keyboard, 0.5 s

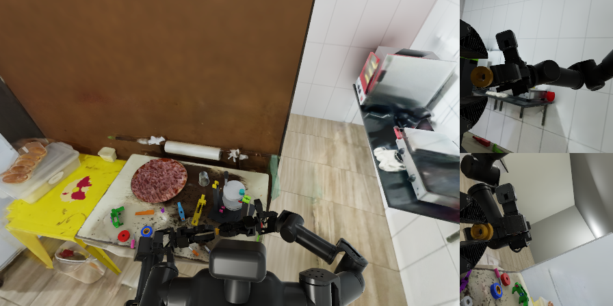R -23 976 422, -98 1 -17, -15 45 88, 20. L -66 978 413, 98 -1 18, 5 98 -20, 46. Camera 1207, 1 73 68, 100 -2 0

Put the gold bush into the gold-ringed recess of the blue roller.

R> x20 L> d5 w1 x1
